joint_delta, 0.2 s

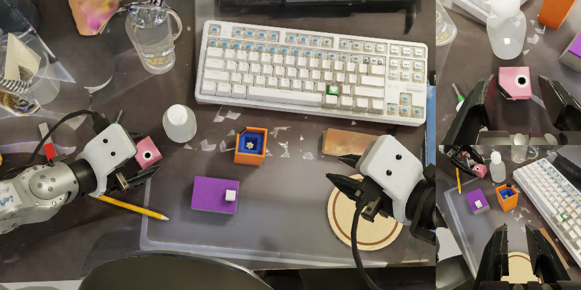R joints 3 -78 -2 -32 53 27 37, 225 -137 144, 35 69 -63, 89 -45 0, 21. L joints -48 84 -96 -14 -59 -17 3, 235 129 30, 52 -60 -60, -76 -65 0, 51. Camera 100 0 729, 23 3 -97, 14 -99 0

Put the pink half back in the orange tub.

R500500500500500500500499 L498500503503497500496501
